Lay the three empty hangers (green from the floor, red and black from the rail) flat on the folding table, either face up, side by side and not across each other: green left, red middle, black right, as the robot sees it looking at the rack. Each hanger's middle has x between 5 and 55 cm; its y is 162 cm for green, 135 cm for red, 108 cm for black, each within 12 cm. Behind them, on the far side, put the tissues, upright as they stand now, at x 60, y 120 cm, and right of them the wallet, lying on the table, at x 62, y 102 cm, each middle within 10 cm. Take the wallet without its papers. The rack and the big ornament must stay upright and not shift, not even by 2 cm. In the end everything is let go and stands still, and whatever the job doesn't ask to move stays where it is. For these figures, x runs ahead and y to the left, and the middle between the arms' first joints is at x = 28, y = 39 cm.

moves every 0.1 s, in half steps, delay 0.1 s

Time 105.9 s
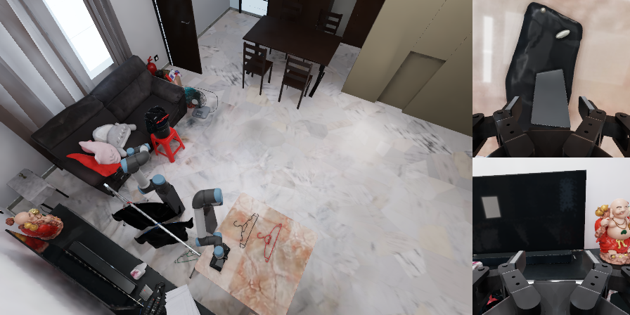C558 R199999523453506412412505547072 L463999343501600500596499471072

L498490499
L498496499
hold
hold
hold
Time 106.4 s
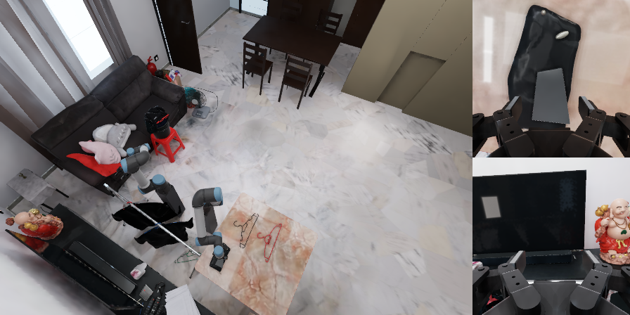C558 R199999523453506412412505547072 L463999343501600500596499471072

hold
L497502498500502500500
L491502493501508498500
L478504483504518498500
L464508468507532495500
L445510456511546493500
L427514444515558491500
L408516432519572489500
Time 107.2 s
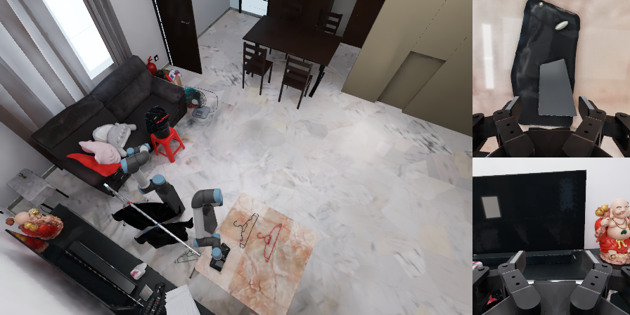C558 R199999523453506412412505547072 L459999340502600502592498460072

L389520424520584488500
L368522418524596486500
L349522413527608486500
L329524412531616484500
L310524415534626483500
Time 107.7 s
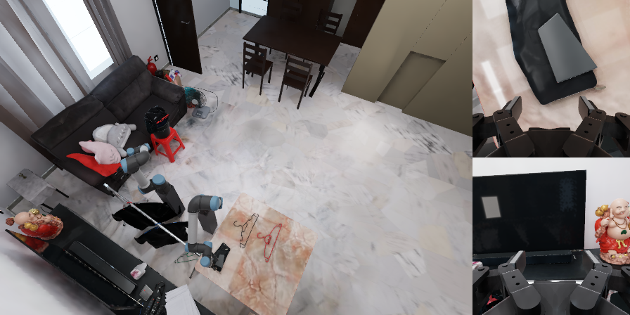C558 R199999523453506412412505547072 L442999328511599509565499424072

L292524418538632482500
L274526427539638480500
L258526435543644478500
L244526446546648478500
L300520465536614480500
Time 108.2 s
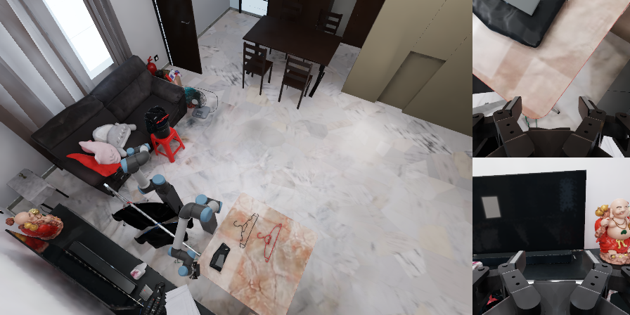C558 R199999523453506412412505547072 L411999316529595513503513401072

L291520476539614480500
L279520488542616477500
L254522498547628473500
L304518502537602479500
L289518514540608476500
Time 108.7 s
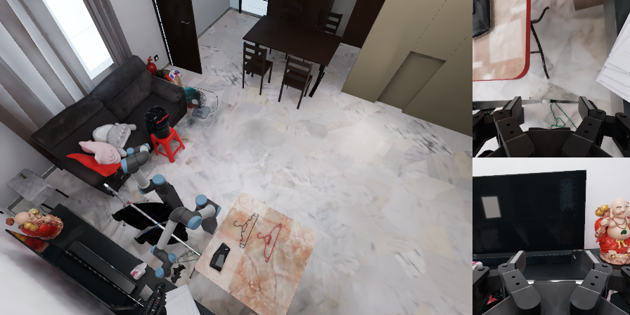C558 R199999523453506412412505547072 L377999312547588508447535423072

L280518526542612472500
L257520541549620467500
L306518537540596473500
L296518550541598468500
L295518561542600467500
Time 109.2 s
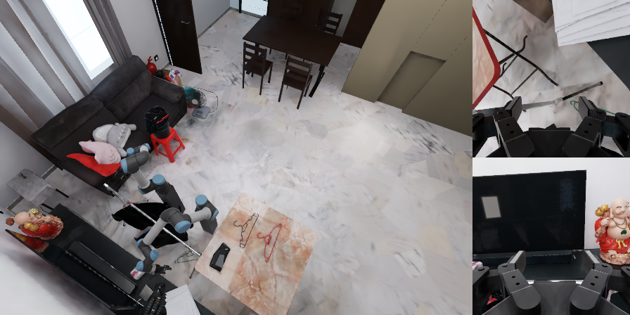C558 R199999523453506412412505547072 L344999315560580496422556472072

L281518576543606462500
L274518588545608459500
L278518599545606457500
L290518603543600455500
L308518605539592457500
